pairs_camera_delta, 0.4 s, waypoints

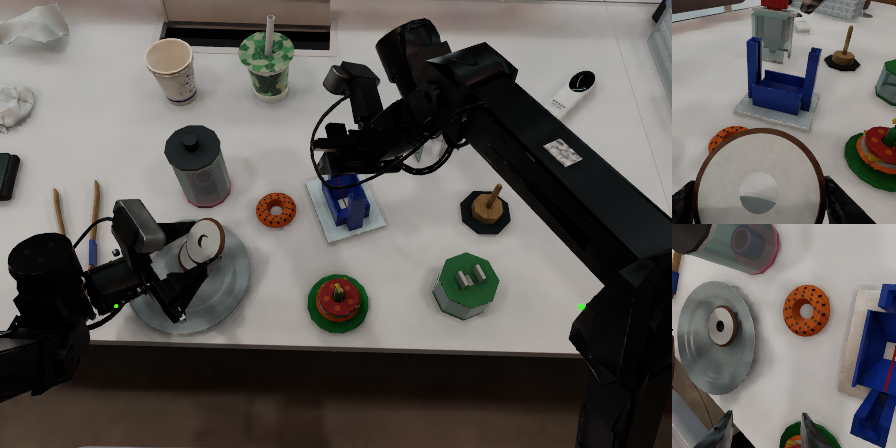R -4 -71 681, -63 29 72, 74 -7 67, 33. L -177 28 692, 78 -40 48, 61 66 -44, 64. Camera 737, 2 -47 -88

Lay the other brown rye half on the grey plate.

R: position x=+110 y=-64 z=+29 rotation rx=+18.7 ry=+13.6 rz=+1.1 grip=+1 | L: position x=-44 y=+44 z=+18 rotation rx=-13.8 ry=-20.8 rz=-1.2 grip=-4
